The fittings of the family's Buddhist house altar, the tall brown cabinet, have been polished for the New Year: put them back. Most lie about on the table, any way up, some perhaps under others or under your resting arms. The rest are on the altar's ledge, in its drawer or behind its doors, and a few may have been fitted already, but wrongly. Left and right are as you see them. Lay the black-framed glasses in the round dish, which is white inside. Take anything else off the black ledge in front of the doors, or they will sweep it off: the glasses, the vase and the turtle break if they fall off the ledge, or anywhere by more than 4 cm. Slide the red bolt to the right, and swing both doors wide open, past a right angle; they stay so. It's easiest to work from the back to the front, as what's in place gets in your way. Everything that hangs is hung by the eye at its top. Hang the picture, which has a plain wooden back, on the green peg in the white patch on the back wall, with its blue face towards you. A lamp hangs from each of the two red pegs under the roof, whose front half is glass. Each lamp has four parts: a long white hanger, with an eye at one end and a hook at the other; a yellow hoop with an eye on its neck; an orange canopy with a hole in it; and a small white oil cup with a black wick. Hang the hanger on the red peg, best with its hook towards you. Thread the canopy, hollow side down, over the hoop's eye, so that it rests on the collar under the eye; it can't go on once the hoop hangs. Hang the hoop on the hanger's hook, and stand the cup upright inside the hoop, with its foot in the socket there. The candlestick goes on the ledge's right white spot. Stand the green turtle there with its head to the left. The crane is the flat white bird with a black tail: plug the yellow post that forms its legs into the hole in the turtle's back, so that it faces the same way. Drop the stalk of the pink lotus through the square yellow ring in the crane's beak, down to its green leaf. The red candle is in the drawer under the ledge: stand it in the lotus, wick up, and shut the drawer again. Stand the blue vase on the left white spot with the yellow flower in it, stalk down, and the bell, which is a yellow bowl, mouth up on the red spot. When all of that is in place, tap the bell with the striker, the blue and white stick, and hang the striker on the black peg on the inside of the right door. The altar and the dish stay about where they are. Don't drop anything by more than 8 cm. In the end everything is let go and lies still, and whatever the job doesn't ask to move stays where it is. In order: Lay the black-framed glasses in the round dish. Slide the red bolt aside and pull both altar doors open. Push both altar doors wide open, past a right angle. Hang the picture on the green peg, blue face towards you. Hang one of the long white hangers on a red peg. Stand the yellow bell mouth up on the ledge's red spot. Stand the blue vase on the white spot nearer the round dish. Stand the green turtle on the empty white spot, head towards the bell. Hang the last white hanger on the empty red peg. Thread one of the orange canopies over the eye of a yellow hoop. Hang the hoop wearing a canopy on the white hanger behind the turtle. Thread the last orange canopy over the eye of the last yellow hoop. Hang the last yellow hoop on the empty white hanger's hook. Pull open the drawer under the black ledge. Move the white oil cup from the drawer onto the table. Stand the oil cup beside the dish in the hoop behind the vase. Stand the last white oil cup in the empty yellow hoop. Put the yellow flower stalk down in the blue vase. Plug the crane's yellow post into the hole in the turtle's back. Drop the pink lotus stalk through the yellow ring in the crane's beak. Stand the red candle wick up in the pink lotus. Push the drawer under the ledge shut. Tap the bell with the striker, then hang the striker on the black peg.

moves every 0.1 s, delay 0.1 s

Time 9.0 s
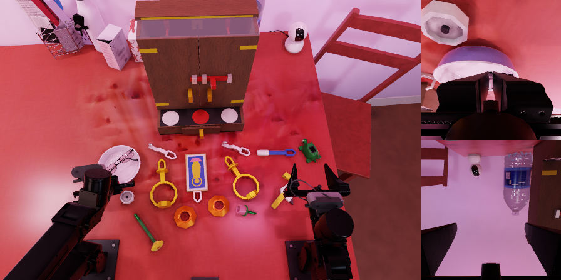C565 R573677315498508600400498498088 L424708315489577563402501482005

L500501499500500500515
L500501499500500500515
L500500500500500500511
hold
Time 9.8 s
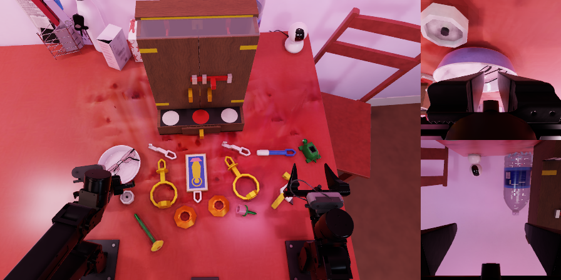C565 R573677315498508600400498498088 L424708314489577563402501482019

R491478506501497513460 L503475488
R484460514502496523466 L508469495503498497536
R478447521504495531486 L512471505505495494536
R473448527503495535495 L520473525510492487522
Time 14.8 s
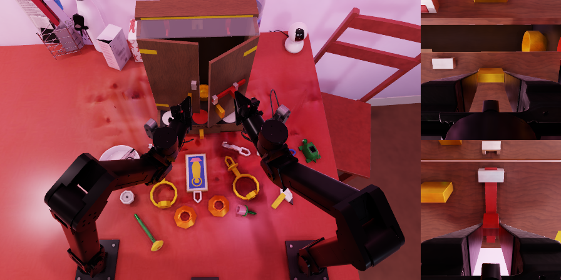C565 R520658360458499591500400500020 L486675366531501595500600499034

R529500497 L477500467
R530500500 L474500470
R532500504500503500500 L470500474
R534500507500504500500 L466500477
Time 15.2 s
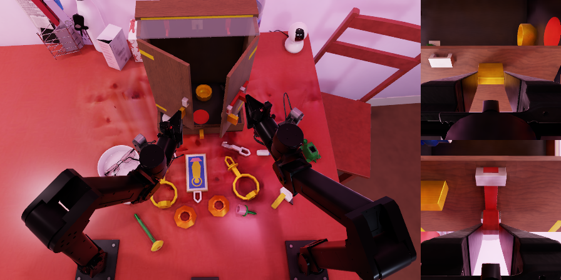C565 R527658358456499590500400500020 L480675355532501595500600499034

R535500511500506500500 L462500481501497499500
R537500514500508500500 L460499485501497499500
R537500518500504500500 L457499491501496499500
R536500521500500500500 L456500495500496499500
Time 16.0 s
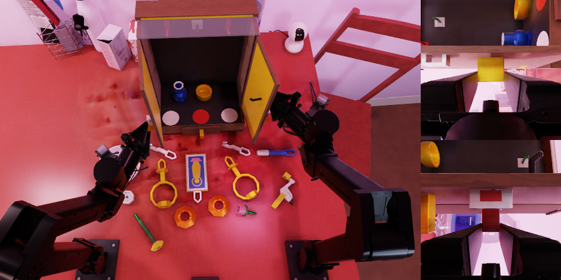C565 R543658364441499580501400499020 L457675345537501593500600498034

R506500506 L466499511501494500500
R506500506500503500500 L464500512500493500500
R506500506500503500500 L466499513501491499500
R506500506500503500500 L472498512501494499500
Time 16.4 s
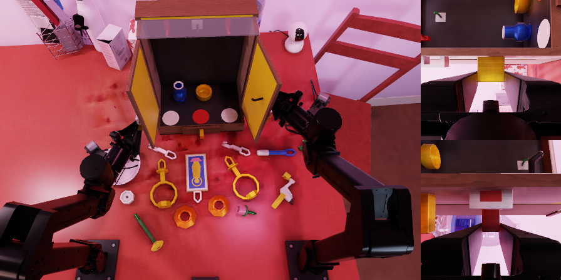C565 R543658364437499578501400499020 L450674347542501591500600499034

R505500506500504500500 L477498511500497500500
R505500506500504500500 L480499510500498500500
R506500506500504500500 L482500509500498500500
R506500506500504500500 L483499509501498500500
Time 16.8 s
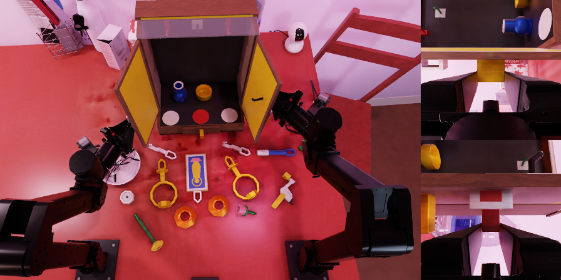C565 R543658364437499578501400499020 L445674349546501589501600499034

R505500506500504500500 L483499509500498500500
R506499506500504500500 L484499509500497500500
R506499506500504500521 L487500507500495500521
R506500506500504500521 L489499506500493499521
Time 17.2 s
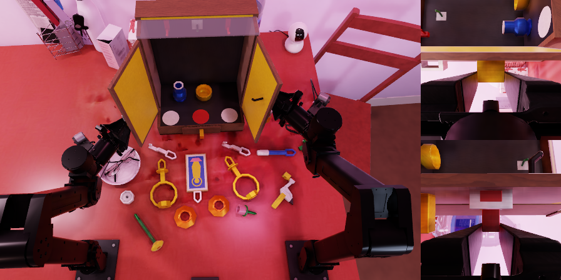C565 R544658364438499578501400499024 L442674350551501586500600499038

R503499504500502500513 L493500503500495500513
R501498502 L494501502500496500500
R501498502 L495502501500496500500
R501497502 L495502501500496500500
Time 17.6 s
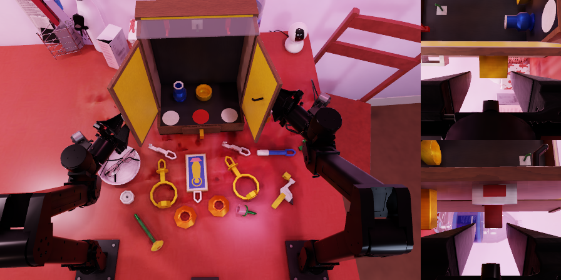C565 R544659365439499580501400500040 L441674351549500587501600500054

R501497502 L495502501500496500500
R501497502 L495503501499497500500
R501497502 L495503501499497500500
R501497502 L495503501499497500500
R501497502 L496503501499496500500
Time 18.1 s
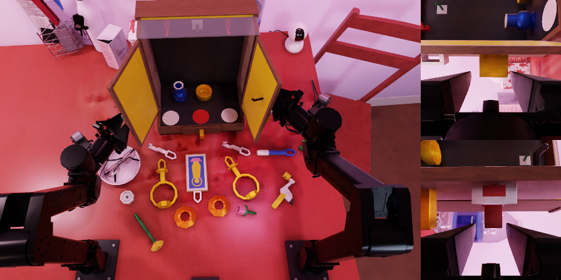C565 R544659365440499580501400500040 L441674352548500588501600500054

R501498501 L496502501499496500500
L496503501499497500500
L495503501499497500500
L495503501500497500500
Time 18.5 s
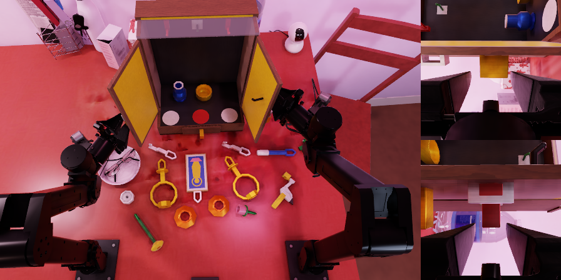C565 R545658365440499580501400500040 L441674352548500587501600500054

L495502501500496500500
L496502501500497500500
L496502500500497500500
L496502500499497500500
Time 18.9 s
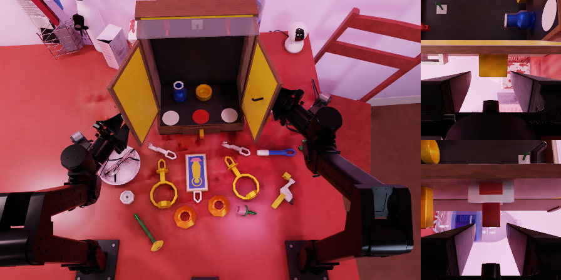C565 R545658365440499580501400500040 L441674352548500588501600500054

L496501500499497500500
L496503501499497500500
L496504501499497500500
L496503501499497500500
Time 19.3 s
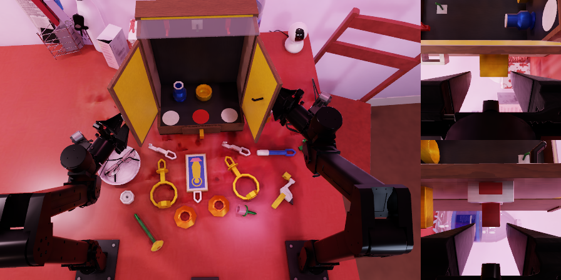C565 R545658366440499580501400500040 L441674352548500588501600500054

L496501501500497500500
L496502500500497500500
L496502500500497500500
L496502500500497500500
L496502500499497500500
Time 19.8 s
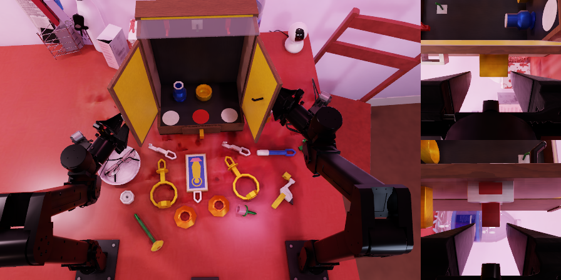C565 R545658366440499580501400500040 L441674352548500588501600500054

L496503500499497500500
L496503501499497500500
L496504501499497500500
L496503501499497500500
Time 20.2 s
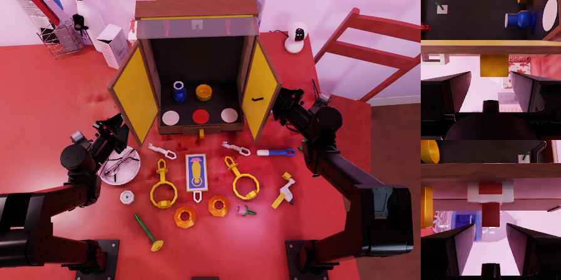C565 R545658366440499580501400500040 L441674352548500588501600500054

L496503500499497500500
L496502500499497500500
R503501482 L488503483498497501500
R507501463 L481504465497497501500
R510502452 L482506455490496505500
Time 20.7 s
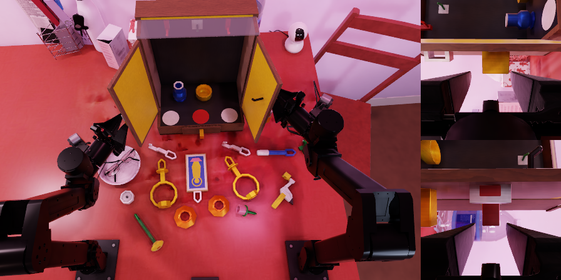C565 R546658362441499580501400500040 L439673347548500588501600500054

R510502451 L487508454483495508500
R509503451499500500500 L508514463481486507500
R508503452499501500500 L527521472482477503500
R489504462498514500500 L531519482486470502500
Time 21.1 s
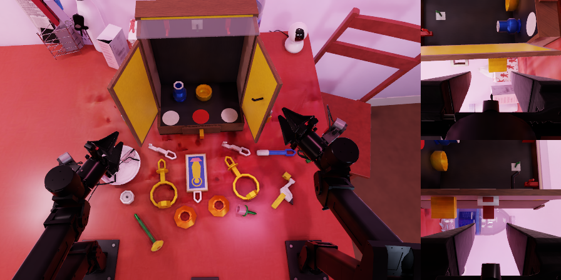C565 R550657345442498581501400498040 L439670333545512589495599490054

R471505473498527501500 L526514488490466502500
R466506484498537501500 L517506507495472502500
R471507490497542501500 L509502523498479501500
R479504506498535501500 L503499534501488500500
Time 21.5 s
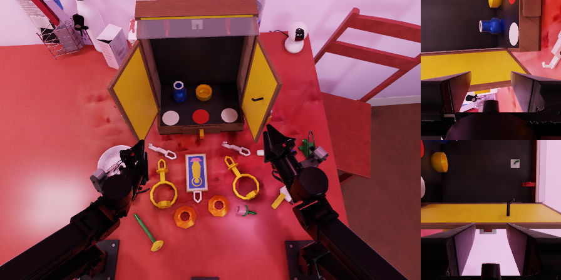C565 R537658332468499595500400499040 L456675330516527595497596474054

R485497519501527502500 L502498536502494500500
R489496529501514502500 L485498529502498500500
R490497533501505501500 L471499521501501501500
R506499529501500501500 L463500515
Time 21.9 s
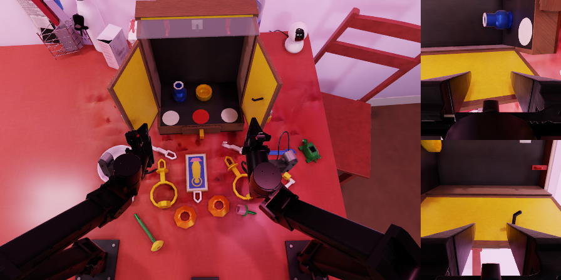C565 R530658340497500600500400500040 L455674342512526596501597474054

R518501522500496500500 L464504512500501503500
R528501516500495500500 L463504513500500503500
R529503511499495499500 L464504516500499503500
R530505512499497499500 L466503520500498503500
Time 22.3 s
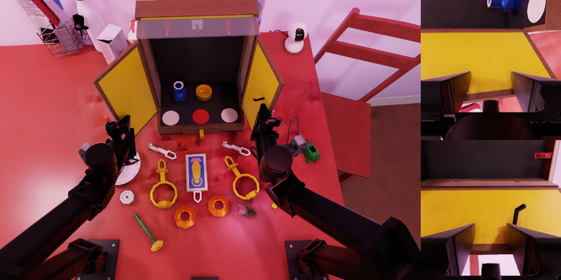C565 R538657349495498600501400498040 L442674348515525596500597475054

R531505514 L469501524500497503500
R529505517 L474500524501497502500
R527504520 L476500524501497502500
R522502523 L484500515501497502500
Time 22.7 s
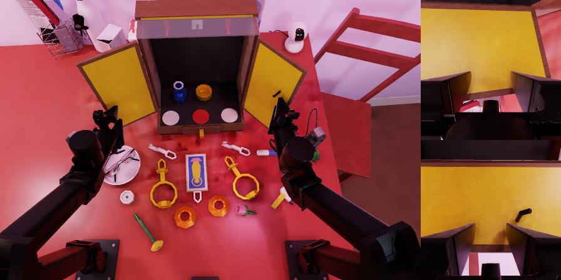C565 R551658356495499600500400499040 L433675357515526595499597474054

R520500525 L490501505500497502500
R516500525 L492496481500497502500
R514500525 L490491462500497502500
R506500515 L491497470499497502500
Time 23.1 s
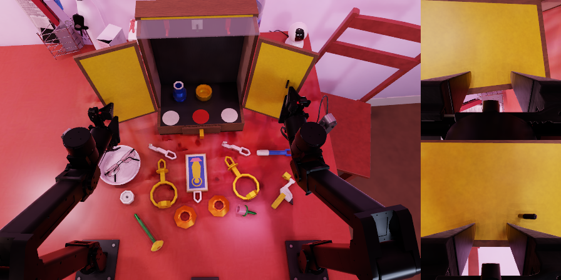C565 R559659365495500600500400500040 L430672355515524596499597476054

R501500506 L493507488497497502500
R499500481 L494510497497497502500
R500501460 L494506499498497502500
R499501469 L495506499499497502500
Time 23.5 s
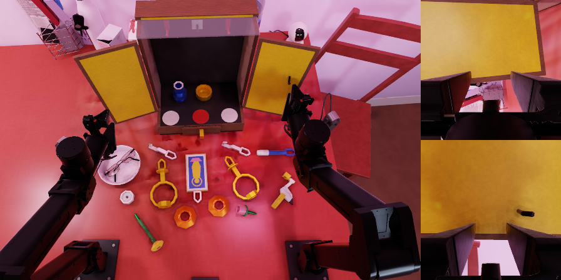C565 R561658366495499600500400499040 L429671350515524596499597476054

R498504489 L495505499499497501500
R499506498 L495504499499497501500
R499505499 L495504499499497501500
R499505499 L495504499499497501500
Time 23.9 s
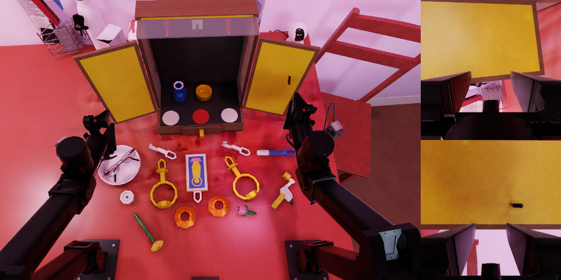C565 R561657358494498600500400498040 L429671350515525596499597475054

R498504499 L495504499499497501500
R498504499 L495504499499497501500
R499504499 L495504499499497501500
R499504499 L494504499499497501500
R499504499 L495504499
R498504499 L496503499
R498504499 L497502499
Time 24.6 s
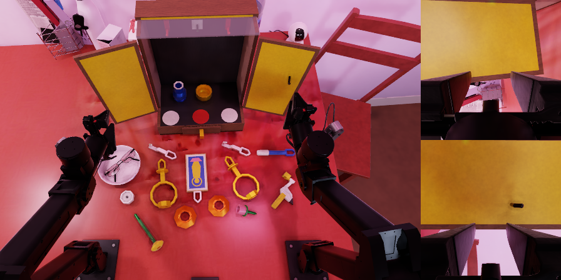C565 R561657358494498600500400498040 L429672350514525596499597475054

R499504499 L497502499
R499504499 L497502500
R498504499 L497502500
R498504499 L497502500
R499504499 L497502500
R499504499 L497502500
R499504499 L498502500
R498504499 L498502500
R499504499 L498501499
R499504499 L498501499
R499503499 L498501500
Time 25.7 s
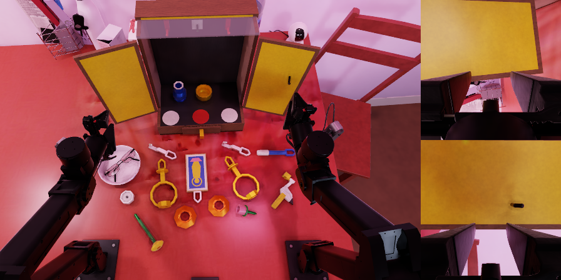C565 R561658358494498600500400498040 L429672350513525596499597474054

R499503499 L498502500
R499503499 L498502500
R499503499 L498501500
R499503499
R499502499 L506502499499505507534
L515503499498511512534
L527505497497520520521
